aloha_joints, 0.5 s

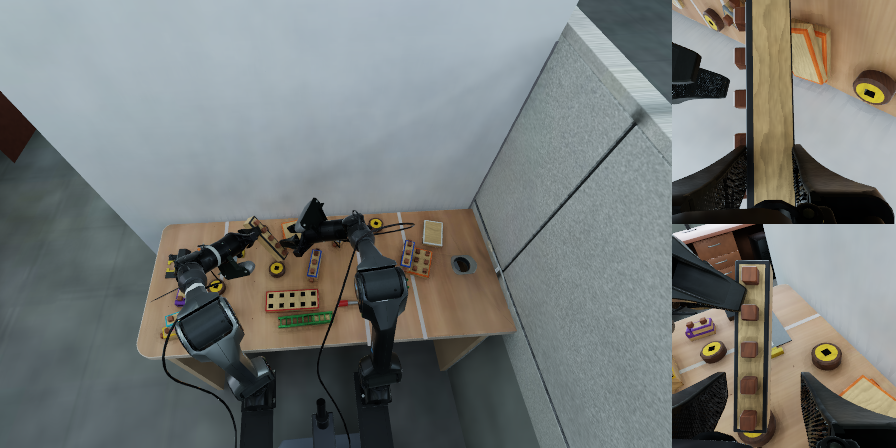R joints 6 106 -66 76 58 -102, 378 77 154, 22 86 -45, 92 -33 -19, 52. L joints 29 92 -50 -81 59 -105, 382 174 170, 73 -54 -42, 19 75 -64, 31. Camera -173 -37 1026, 56 -3 -83, -4 -100 0
[0.510, 1.605, -0.867, -1.417, 1.035, -1.829, 0.32, 0.104, 1.850, -1.155, 1.334, 1.004, -1.786, 0.53]

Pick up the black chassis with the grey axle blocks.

[0.529, 1.611, -0.839, -1.484, 1.012, -1.877, 0.00, 0.139, 1.866, -1.159, 1.381, 1.004, -1.821, 0.54]
